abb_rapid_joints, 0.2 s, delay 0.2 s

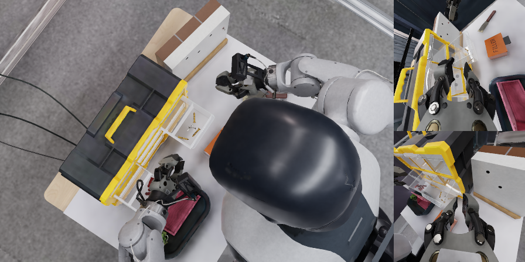R joints -134 -58 101 -127 -51 -19 10, 297 -212 242, 78 52 -35, 45 -85 -26, 11. L joints 69 -33 -36 -116 105 -22 17, 278 35 261, 16 -91 -38, -75 14 -65, 20. Camera 163 116 1601, 8 -13 -99, -85 -53 0
T_ROB_R: MoveAbsJ [-134.4,-58.3,101.4,-126.9,-51.2,-19.4,10.3], vmax, fine, tool0;
T_ROB_R: g_MoveTo 11.0;
T_ROB_L: MoveAbsJ [68.9,-32.9,-36.2,-116.0,104.7,-21.6,17.2], vmax, fine, tool0;
T_ROB_L: g_MoveTo 20.2;

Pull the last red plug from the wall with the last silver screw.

T_ROB_R: MoveAbsJ [-130.0,-72.9,100.8,-112.1,-53.5,-18.4,-9.2], vmax, fine, tool0;
T_ROB_R: g_MoveTo 16.4;
T_ROB_L: MoveAbsJ [68.5,-34.0,-35.5,-115.0,106.8,-20.1,19.0], vmax, fine, tool0;
T_ROB_L: g_MoveTo 21.6;
